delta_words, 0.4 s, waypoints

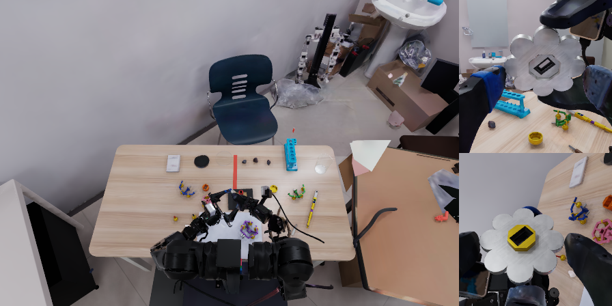R 12 1004 423, -76 14 64, 37 89 26, 63. L 6 1012 420, 76 -43 49, 55 2 -84, 63. Camera 1249, -1 85 53, 100 2 0

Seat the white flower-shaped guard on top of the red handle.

R down 1 tipaway 0 close 41 L right 0 open 12
